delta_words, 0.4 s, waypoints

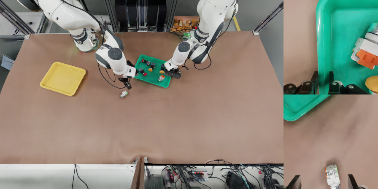R -136 817 372, 0 100 -3, 59 -2 -81, 70. L 237 912 501, -1 100 0, -94 -1 35, 16. Camera 939, -2 94 34, 100 2 0

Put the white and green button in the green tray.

R left 21 down 14 near 32 tipaway 1 ccw 10 close 1 L right 3 down 1 away 5 tipaway 0 close 15
